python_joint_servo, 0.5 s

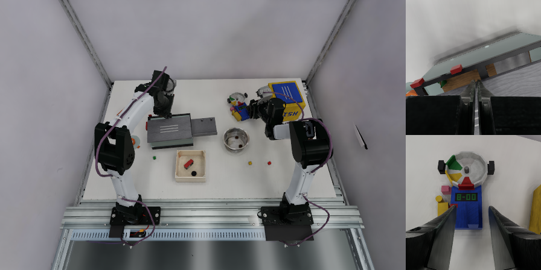R joints 6 112 52 45 -16 -3, 504 -206 98, 89 37 -25, 38 -92 -1, 41. L joints -16 109 93 -48 -1 -2, 420 193 141, 44 -12 -89, -24 -97 1, 1. Camera -177 15 966, 51 2 -86, 0 -100 -2
right.servo_j([0.103, 1.962, 0.903, 0.781, -0.275, -0.061])
right.gripper.move(0.041)
left.servo_j([-0.273, 1.905, 1.621, -0.831, -0.011, -0.029])
left.gripper.move(0.001)

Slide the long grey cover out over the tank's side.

right.gripper.move(0.042)
left.servo_j([-0.279, 1.930, 1.767, -1.009, -0.013, -0.022])
left.gripper.move(0.027)
